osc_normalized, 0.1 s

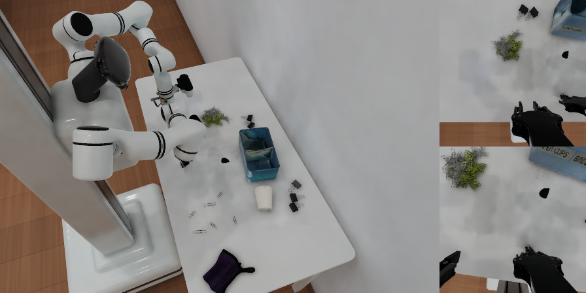R 214 0 21, 0 0 -100, 20 -98 0, 5. L 221 163 96, 0 0 -100, 0 -100 0, 35. Camera 129 -678 1088, 20 54 -82, 94 -34 0

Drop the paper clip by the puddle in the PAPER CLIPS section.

[0.005, 0.004, 0.046, 0.001, -0.003, 0.005, 1.00, 0.000, 0.000, 0.000, 0.000, 0.000, 0.000, -0.08]
